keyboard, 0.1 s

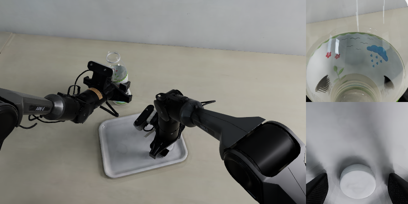R 44 686 295, 1 100 -2, 56 1 83, 72. L -113 607 482, 39 47 79, 89 1 -45, 60. Camera 702, 0 83 55, 100 0 0

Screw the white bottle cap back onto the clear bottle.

R> d1 x41 L> x40
